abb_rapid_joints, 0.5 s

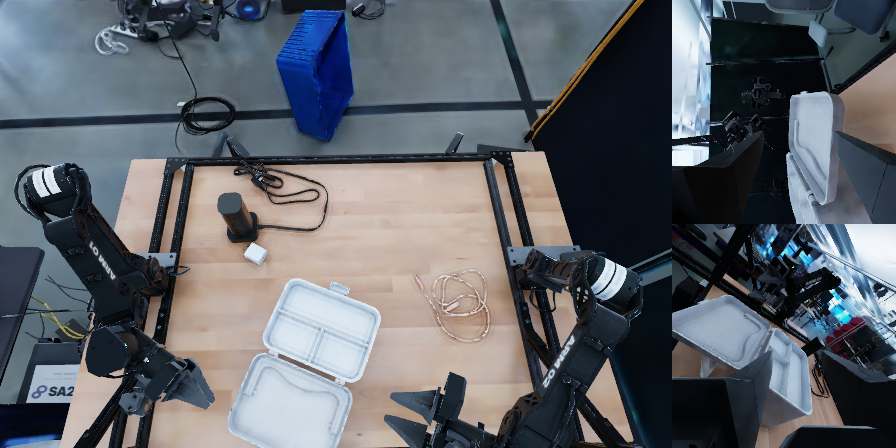R joints 59 114 88 -24 78 3, -278 -77 243, 41 89 -17, 69 -18 70, 43. L joints -70 68 12 41 -35 83, -259 259 159, -55 -80 -22, 14 17 -98, 60. Camera -261 16 923, 42 0 -91, -2 -100 0
T_ROB_R: MoveAbsJ [58.9,114.2,88.4,-23.7,77.6,3.4], vmax, fine, tool0;
T_ROB_R: g_MoveTo 43.1;
T_ROB_L: MoveAbsJ [-70.0,67.7,12.4,41.4,-34.8,83.4], vmax, fine, tool0;
T_ROB_L: g_MoveTo 59.9;

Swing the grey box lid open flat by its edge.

T_ROB_R: g_MoveTo 43.7;
T_ROB_L: MoveAbsJ [-70.1,66.1,13.1,38.5,-34.8,83.2], vmax, fine, tool0;
T_ROB_L: g_MoveTo 60.8;
